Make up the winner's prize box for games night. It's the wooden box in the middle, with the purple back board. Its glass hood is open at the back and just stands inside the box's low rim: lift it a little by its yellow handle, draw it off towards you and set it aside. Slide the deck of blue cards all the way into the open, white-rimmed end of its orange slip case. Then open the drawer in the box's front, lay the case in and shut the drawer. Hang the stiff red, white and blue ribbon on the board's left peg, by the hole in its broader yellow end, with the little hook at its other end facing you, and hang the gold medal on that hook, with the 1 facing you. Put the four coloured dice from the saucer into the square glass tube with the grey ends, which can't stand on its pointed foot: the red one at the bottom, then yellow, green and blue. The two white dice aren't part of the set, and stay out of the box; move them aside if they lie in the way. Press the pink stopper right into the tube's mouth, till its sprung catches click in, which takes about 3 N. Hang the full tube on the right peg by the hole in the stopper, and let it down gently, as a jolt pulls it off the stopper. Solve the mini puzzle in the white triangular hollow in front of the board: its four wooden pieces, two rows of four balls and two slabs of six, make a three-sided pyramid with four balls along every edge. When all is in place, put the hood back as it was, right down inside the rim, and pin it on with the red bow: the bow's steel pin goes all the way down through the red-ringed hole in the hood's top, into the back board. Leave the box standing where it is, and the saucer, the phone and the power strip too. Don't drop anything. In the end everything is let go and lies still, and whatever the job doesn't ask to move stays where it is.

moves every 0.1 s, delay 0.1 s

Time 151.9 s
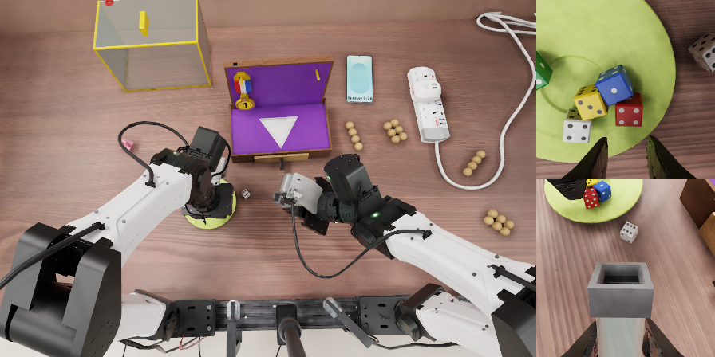C573 R512680293434572522533501595022 L474689291512599495599488497024

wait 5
L503502500501501500500
L506506499501503500500
L505508498
L503510495
L500507498500501501500
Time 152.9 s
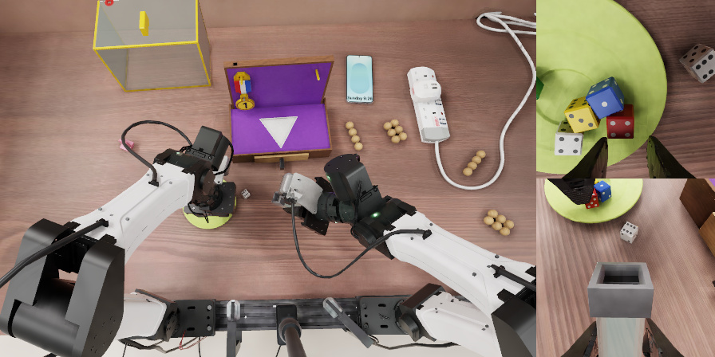C573 R512680293434572522533501595022 L476690293513599498599487496024

L499505500
L498503501500500501500
L498501503
L498498506501499500500
L497501505500499500500
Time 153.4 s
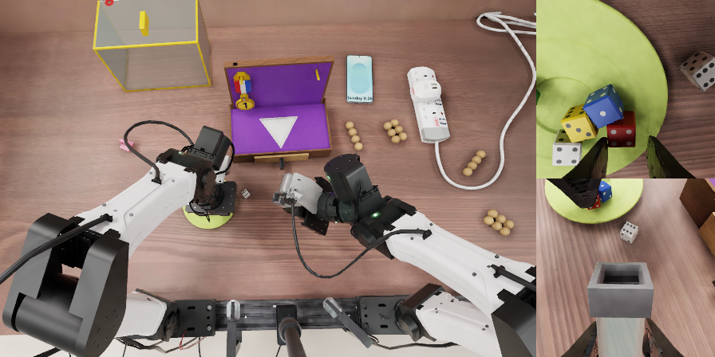C573 R512680293434572522533501595022 L476691294512599498599487496024

L497502504499499501500
L497502503
L498500504
L499498504
L499498504
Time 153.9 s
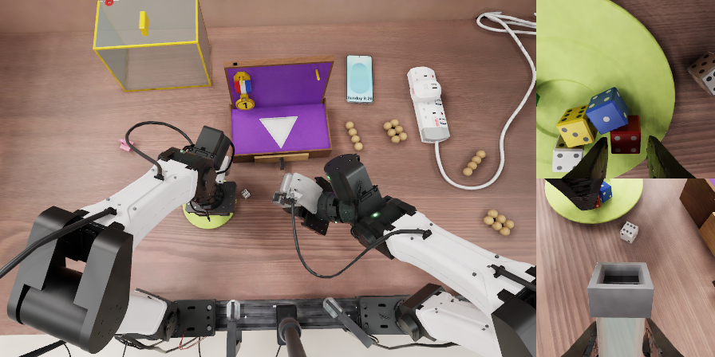C573 R512680293434572522533501595022 L476692294512599496599488497024

L499498504
L499498504
L499498503
L499499501
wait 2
L499500500500501500486
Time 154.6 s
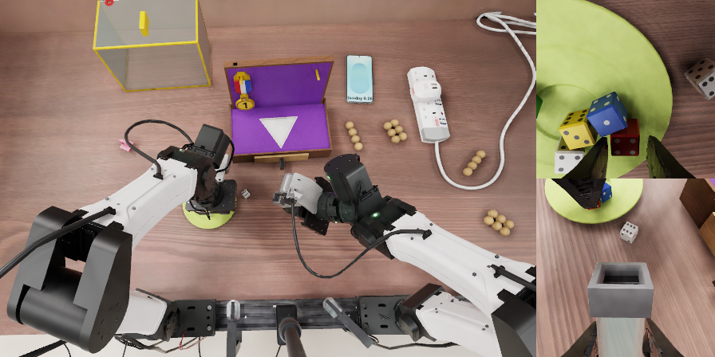C573 R512680293434572522533501595022 L476692295512599497599488497024

L499500500500501500486
L499500500500501500494
hold
hold
hold
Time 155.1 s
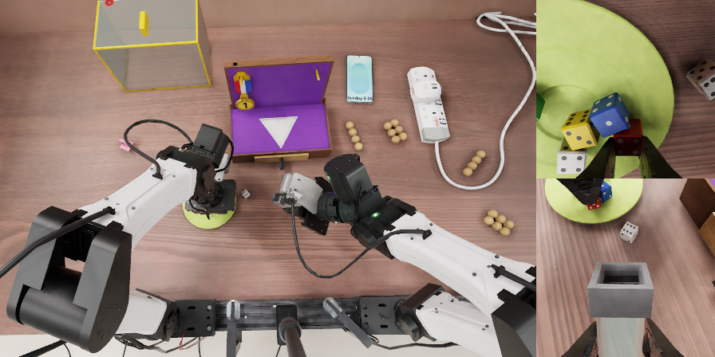C573 R512680293434572522533501595022 L475692295512599497599488497015

L501490503503500499506
L502481505505500498500
L505470504505501498500
L508461503506502498500
L510467503498494496500
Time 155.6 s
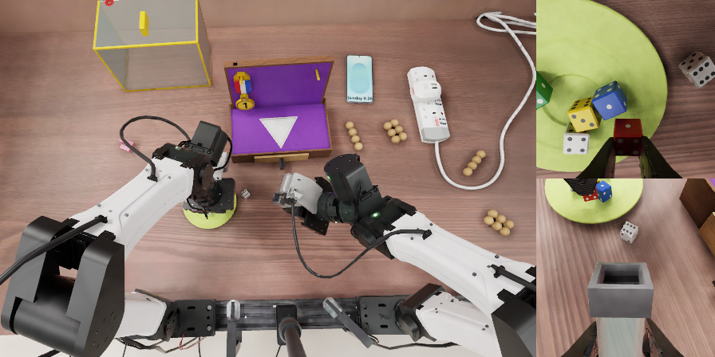C573 R512680293434572522533501595022 L475685294512599497599488497015

L512476502490485494500
L521480503482473491500
L530482502477464487500
L535479503475457485500
L538477503473454484500
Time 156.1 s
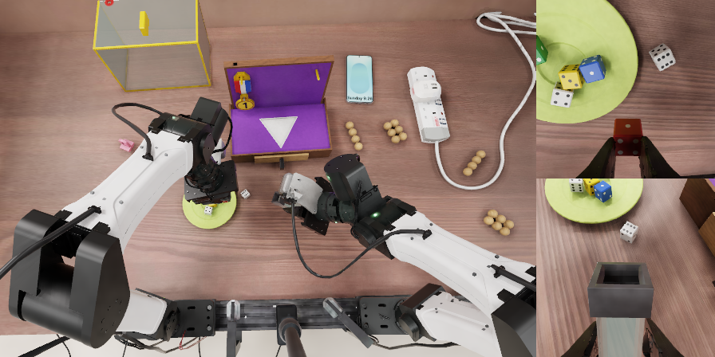C573 R512680293434572522533501595022 L481676296522596482595484527015

L539476502472453484500
L539476502470453484500
L537477498470454484500
L535478495470455484500
L536484491471461486500
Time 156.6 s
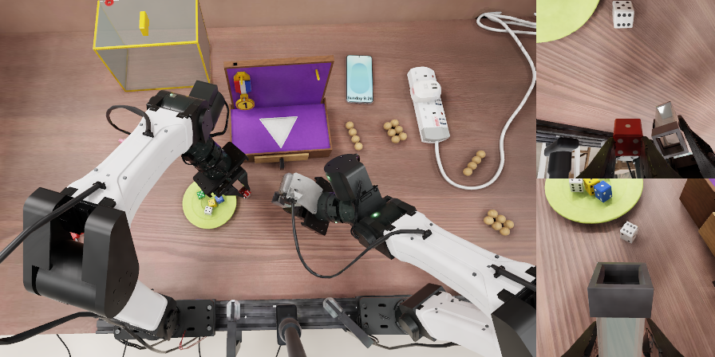C573 R512680293434572522533501595022 L491669297547584473567486573015

L537491487471467488500
L531495488479476491500
L525497492486483494500
L517496491490490496500
L510494490492494497500
